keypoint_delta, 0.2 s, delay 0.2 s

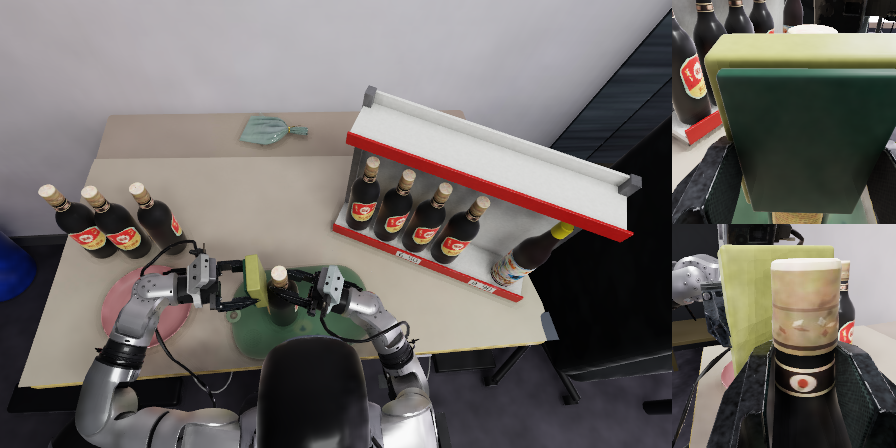R -52 643 240, -96 -18 21, 21 1 98, 28. L -94 643 236, 98 9 17, 17 -2 -99, 57. Camera 855, 7 87 49, 100 -8 0

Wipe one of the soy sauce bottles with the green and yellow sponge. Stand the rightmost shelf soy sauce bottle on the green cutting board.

R497505500505509527493509472 L504556500491524539504522459
